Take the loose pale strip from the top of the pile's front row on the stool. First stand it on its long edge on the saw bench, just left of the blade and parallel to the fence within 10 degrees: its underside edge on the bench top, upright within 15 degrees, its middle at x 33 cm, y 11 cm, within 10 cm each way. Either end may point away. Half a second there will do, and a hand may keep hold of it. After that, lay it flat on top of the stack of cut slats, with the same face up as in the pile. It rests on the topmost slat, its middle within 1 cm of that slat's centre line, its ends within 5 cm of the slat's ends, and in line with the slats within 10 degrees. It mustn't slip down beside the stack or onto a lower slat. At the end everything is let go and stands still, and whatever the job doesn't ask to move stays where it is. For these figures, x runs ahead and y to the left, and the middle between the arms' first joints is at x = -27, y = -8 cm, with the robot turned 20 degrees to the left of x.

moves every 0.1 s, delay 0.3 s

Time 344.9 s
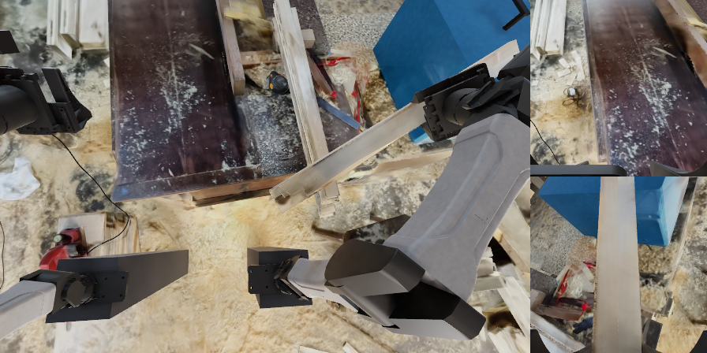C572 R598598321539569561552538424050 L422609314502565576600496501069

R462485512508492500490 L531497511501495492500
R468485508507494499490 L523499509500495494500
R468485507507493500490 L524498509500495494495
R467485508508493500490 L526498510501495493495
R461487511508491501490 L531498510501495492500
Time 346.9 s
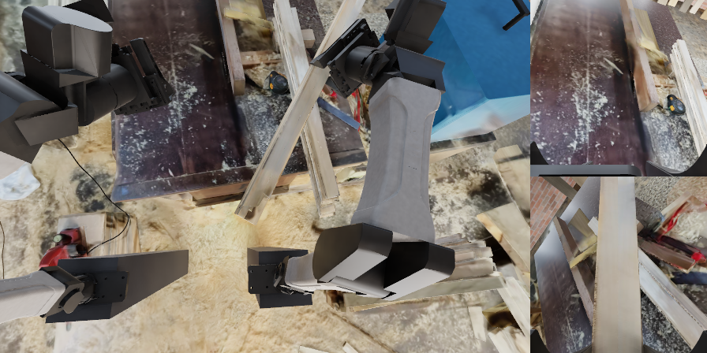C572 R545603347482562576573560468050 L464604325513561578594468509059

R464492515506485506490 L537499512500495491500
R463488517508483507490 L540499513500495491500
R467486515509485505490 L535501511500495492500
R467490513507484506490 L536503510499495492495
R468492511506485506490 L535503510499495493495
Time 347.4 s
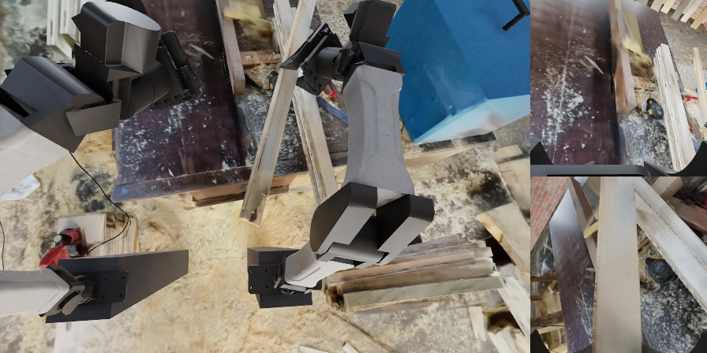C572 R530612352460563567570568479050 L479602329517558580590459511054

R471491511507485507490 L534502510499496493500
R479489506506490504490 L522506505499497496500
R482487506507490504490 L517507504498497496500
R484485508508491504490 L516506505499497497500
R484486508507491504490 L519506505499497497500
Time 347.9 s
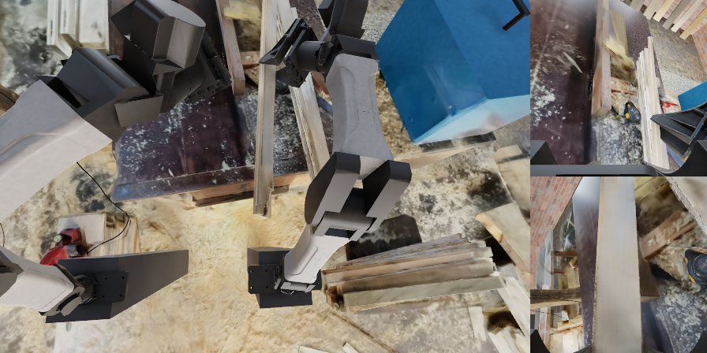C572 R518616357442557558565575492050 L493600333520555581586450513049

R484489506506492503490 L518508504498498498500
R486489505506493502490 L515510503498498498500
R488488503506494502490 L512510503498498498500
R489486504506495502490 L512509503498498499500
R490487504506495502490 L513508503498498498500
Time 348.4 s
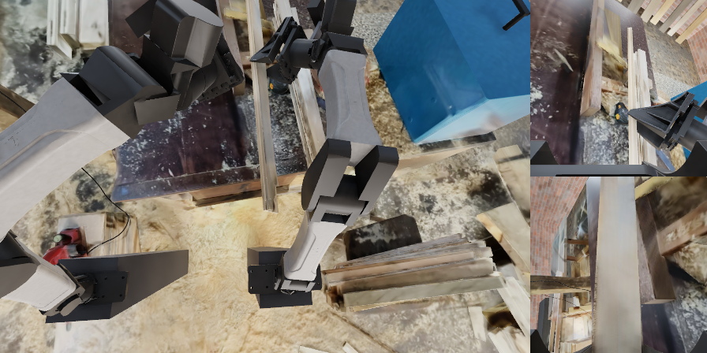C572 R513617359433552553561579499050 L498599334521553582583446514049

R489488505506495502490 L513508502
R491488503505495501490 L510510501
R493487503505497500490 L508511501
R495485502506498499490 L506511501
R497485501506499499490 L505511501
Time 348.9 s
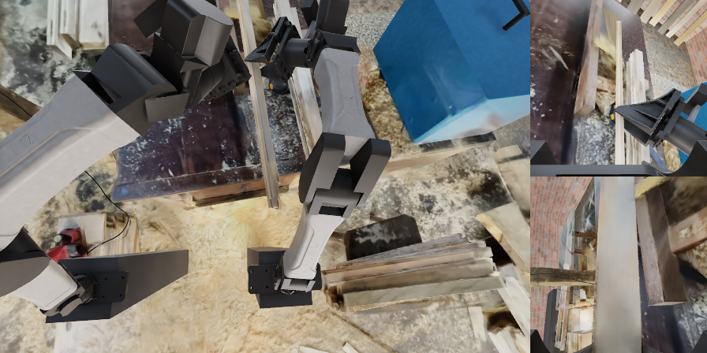C572 R509618360428549549557582503050 L501598335521553582582444515049

R497485501506499499490 L505511500
R498485501505500499490 L504511500
R498486501505500499490 L504511500
R498487501505500499490 L502507500
R500488501504500499490 L501502500
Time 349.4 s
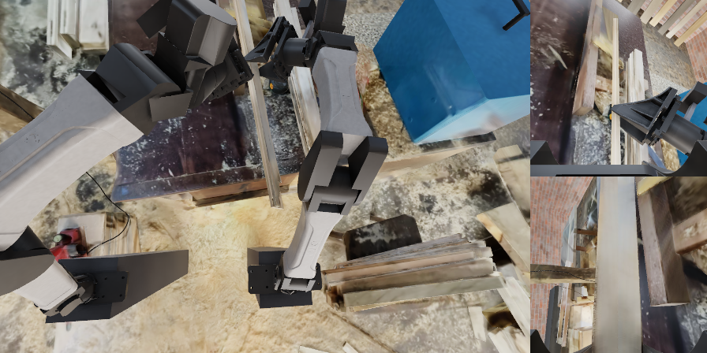C572 R508619361426548547556583505050 L503599336521553582581444516049

R501489500503500499490
R501490499
R501494498
R501496497
R501496498
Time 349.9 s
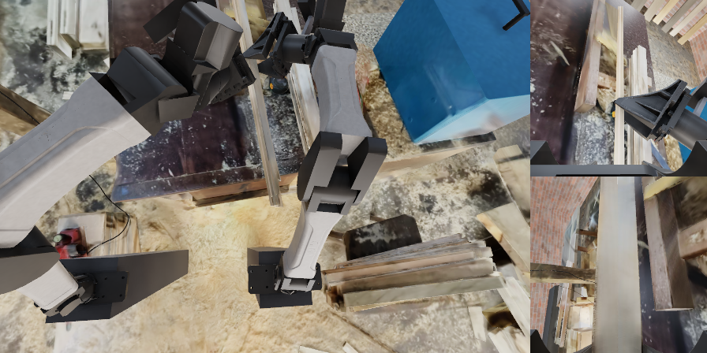C572 R507617362426547548557582508050 L503601336520555581581445517049

R501496498
R501498499
R501500500
hold
hold
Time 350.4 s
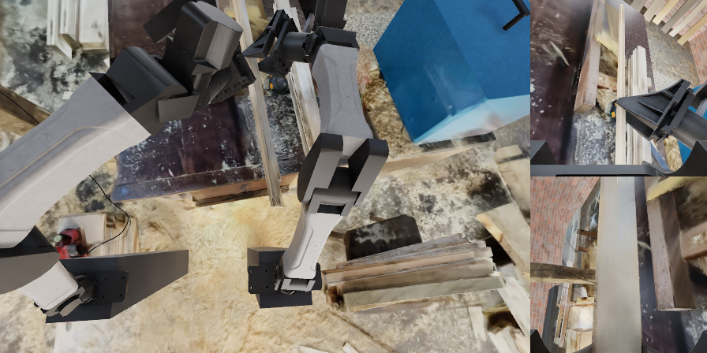C572 R507615361426546548557582509050 L503601336520555581581444517049

hold
L503504501
L507508501
L512515503
L515519504
L513518504
L510517503
L508515503
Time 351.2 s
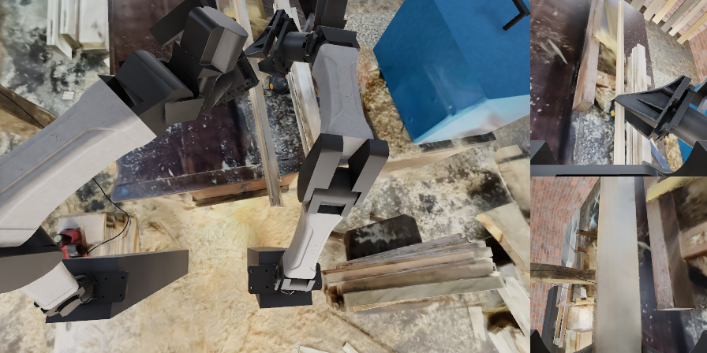C572 R507615361426547549557582509050 L505602336520554581582445517049

L507514503
L506515502
L505516502
L503514502
L502516502
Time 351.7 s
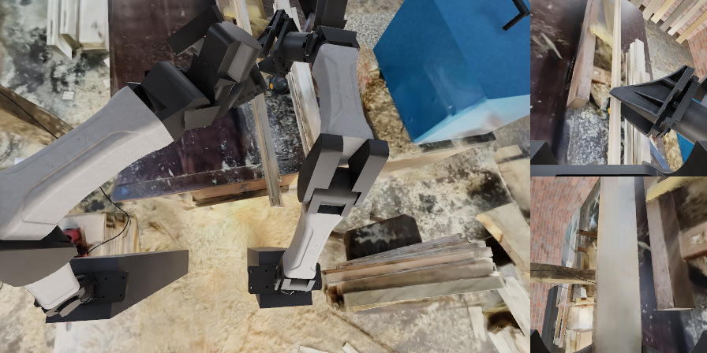C572 R507615361426547549557582509050 L510607337521554582581444516049

L503517502
L503517501
L502516500
L500515500
L499514500
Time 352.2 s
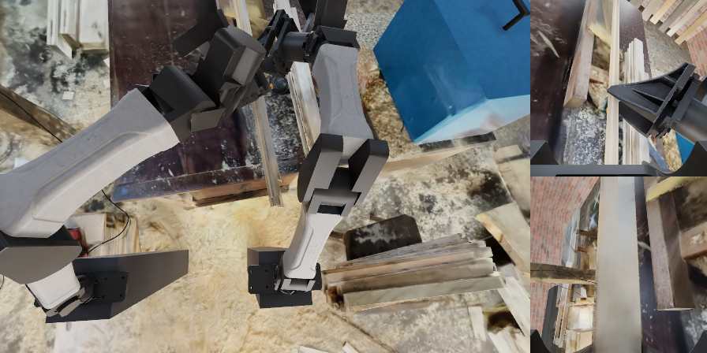C572 R507615361426547549557582509050 L512609337521553582581444516049

L499514500
L499515500
L499514500
L499514500
L499510500
L499505500
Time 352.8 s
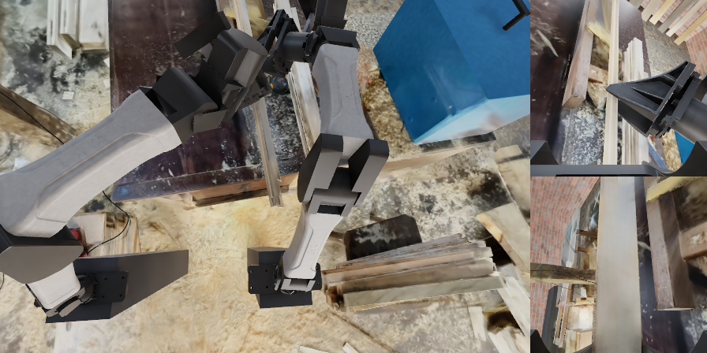C572 R507615361426547549557582509050 L512609337521553582581443516049

hold
hold
hold
hold
hold
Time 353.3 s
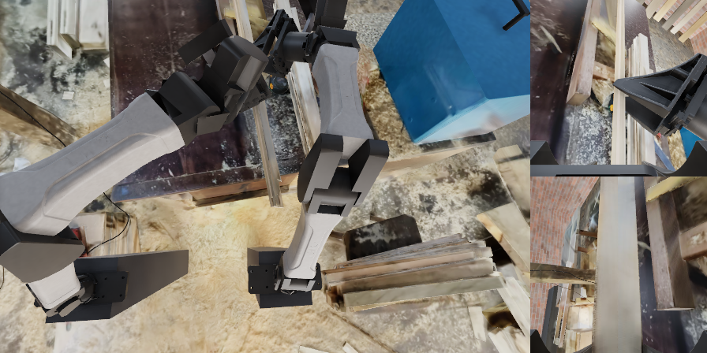C572 R507615361426547549557582509050 L512613337520555581582445517049

hold
hold
hold
hold
L500498500
hold
L500498500
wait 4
L500498500500500500460
L500498500501500500460
L500498500501500500467
L500498500500500499488
L499499500500500500489
L499499500500500500489
L500499500500500500489
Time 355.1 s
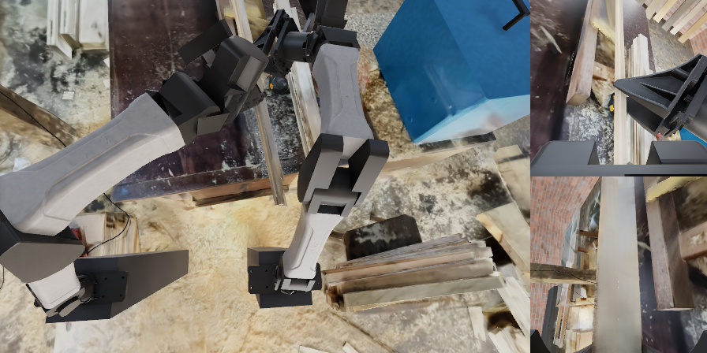C572 R508615361426547549557582509050 L512613337520555581582445517012

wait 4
R500501500500500500526
R500501500500500500526
R500501500500500500524
R500502500 L501496501
R501503500 L501496501
R501503500 L501496501
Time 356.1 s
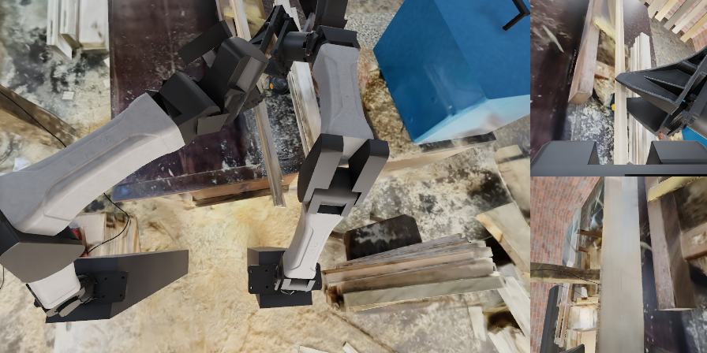C572 R507615361426546548557582509073 L512613337519556581582446518012

R501503500 L501496501
R501503500 L494500502501500500490
R501503500 L487502502501500501490
R501503500 L472507504500500506490
R501503500 L459503506500500509490
L452498509501500510490
R499501498 L449489514502500511490
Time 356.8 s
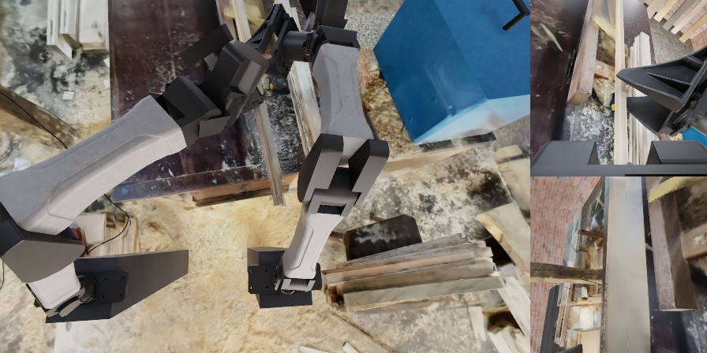C572 R508615361426546549557582509075 L512616337519555581582446517012

R499501498 L451479516504501512490
R499501498 L452474516504501513490
R499502499 L464474509504501510490
R499503499 L468479513504501510490
R500503499 L469484519504501512490
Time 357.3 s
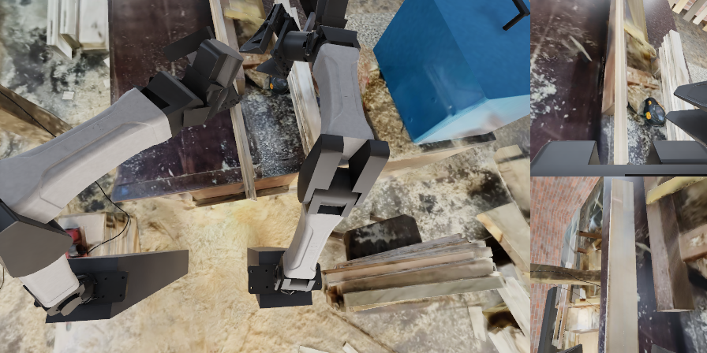C572 R508615361426546549557581509075 L496624343509561578590461520011

R500502499 L466489523504500514490
R500501500 L468501529503499515490
L473517531501499516490
L477530530498499517490
L483522521498499513490
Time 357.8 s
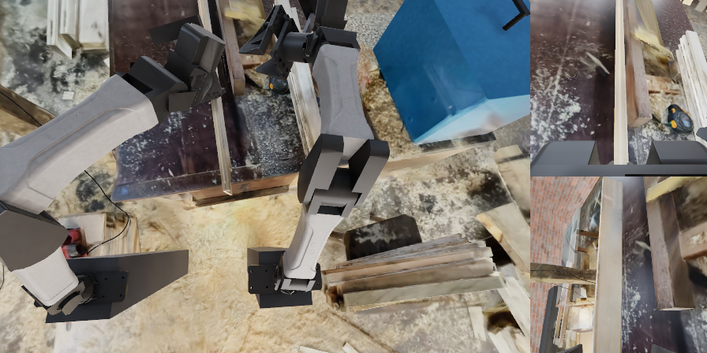C572 R508615361426546549557582509075 L485624348502562578595475517011

L485520519499499511490
L485516521500499509490
L485519526501498509490
L485513522501498507490
L486515519500498507490
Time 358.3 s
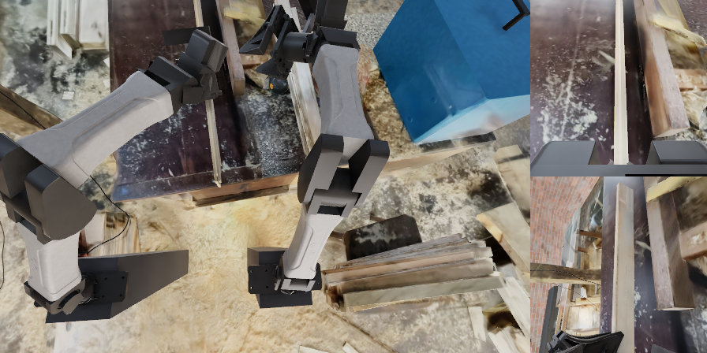C572 R508615361426546549557582509075 L480638355492566575598492517011

L488513517501498506490
L491504515502498505490
L491506511502498503490
L492508509502498502490
L491508507502498502490
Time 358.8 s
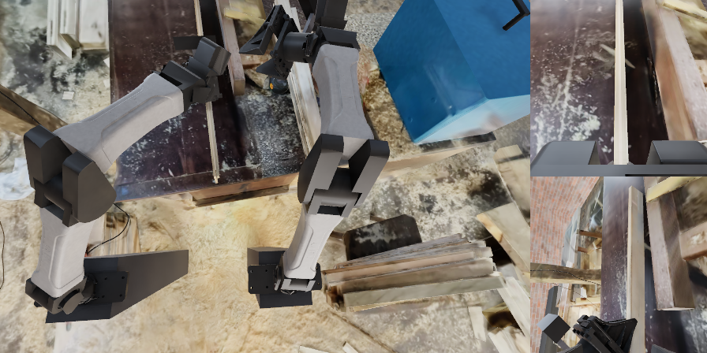C572 R508615361426546549557582509075 L478649360488567573599500517011

L489514504500498503490
L487519501498498504490
L487518500498498504490
L487518500498498504490
L487517501499498504490
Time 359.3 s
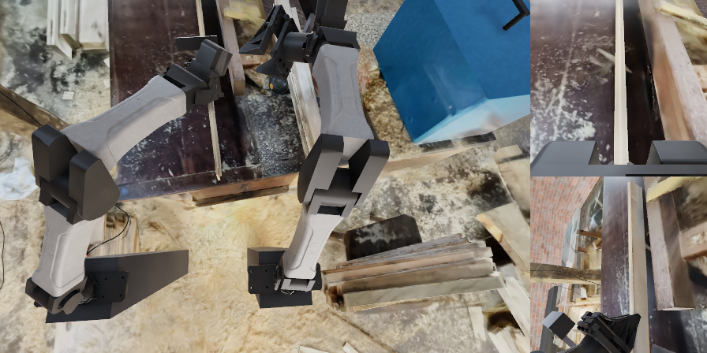C572 R508615361426546549557582509075 L479650363488565575599498517011

L487517501499498504490
L487515500498498504490
L487516499498498504490
L487518499498498504490
L487518499497498504490
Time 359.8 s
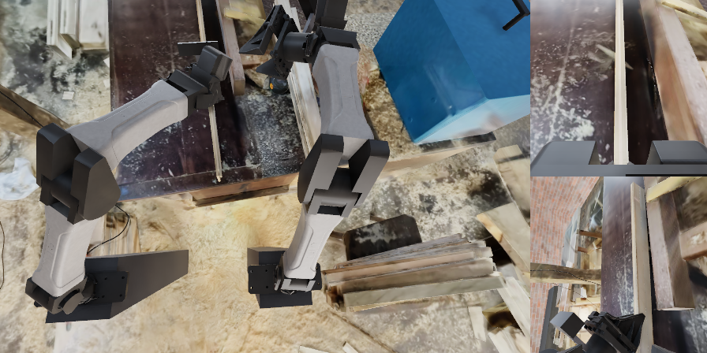C572 R508615361426546549557582509075 L479653363488565575599498517011

L487515498497498504490
L487515498497498504490
L487515498497498504490
L487515498497498504490
L487515498497498504490
L487515498497498504490
L487514498497498504490
L488514498496498503490
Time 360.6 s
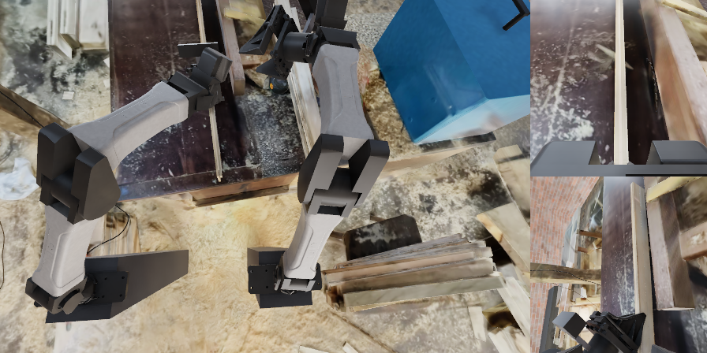C572 R508615361426546549557582509075 L479654363488564576599498517011

L489514498496498503490
L489508497497498503490
L489502496498498503490
L491486493499498501490
L491469490501498500490
L495448486503499497490
L503427483506500493490
L510429489508501491490
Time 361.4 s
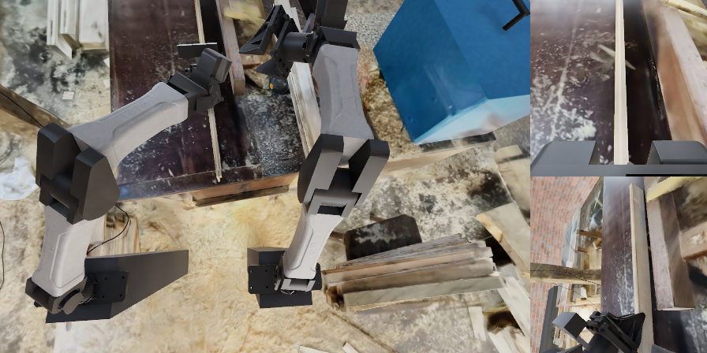C572 R508615361426546549557582509075 L478654363486564576598500518011

L521414486512501483490
L524420491513501483490
L525427494512502485490
L529417488514502481490
L528425488512503483490
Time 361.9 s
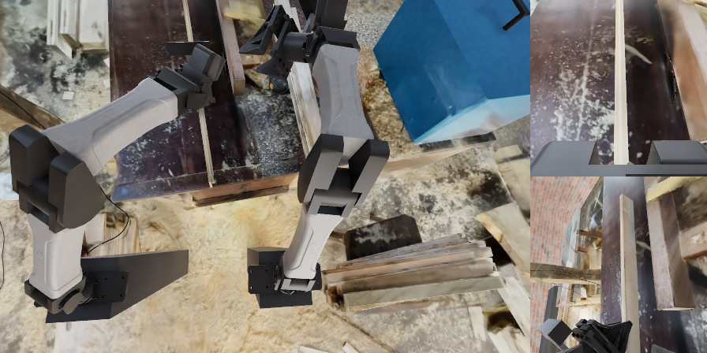C572 R508615361426546549557582509075 L472648356482567572598504521011

L527429490512503484490
L527435495512504486490
L535428483512504480490
L534432483512504481490
L534432486512504482490
